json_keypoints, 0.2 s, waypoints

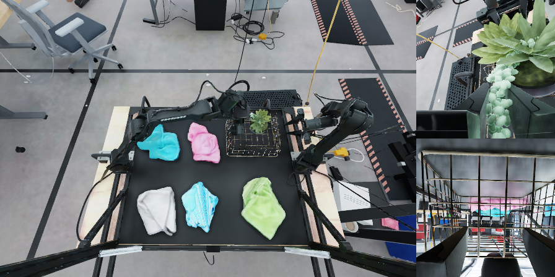R 184 -402 97, 0 90 -43, -100 0 -1, 48. L 184 -163 233, 26 -82 -51, -90 -2 -44, 14. Camera -247 14 910, 42 0 -91, 0 -100 0
{"right": {"points": [183.1, -510.3, 148.0, 217.7, -402.0, 96.7, 149.7, -401.9, 96.3]}, "left": {"points": [152.7, -65.0, 294.6, 168.9, -163.6, 226.0, 199.6, -163.0, 240.9]}}

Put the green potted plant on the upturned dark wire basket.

{"right": {"points": [183.2, -510.3, 148.0, 218.2, -402.0, 96.7, 149.3, -401.8, 96.2]}, "left": {"points": [155.7, -77.4, 289.8, 186.1, -174.9, 226.0, 204.0, -173.1, 234.9]}}
